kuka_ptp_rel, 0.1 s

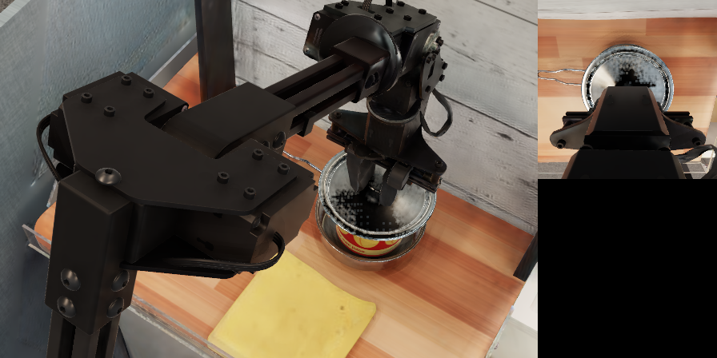R joints 1 26 3 -1 63 0, 353 13 81, -1 0 -100, 5 -100 0, 16. Camera 2 -137 628, 45 33 -83, 59 -80 0

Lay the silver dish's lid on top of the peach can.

PTP_REL {A1 0.06, A2 -0.55, A3 -0.40, A4 -0.09, A5 0.48, A6 0.22}
GRIP(49.2)
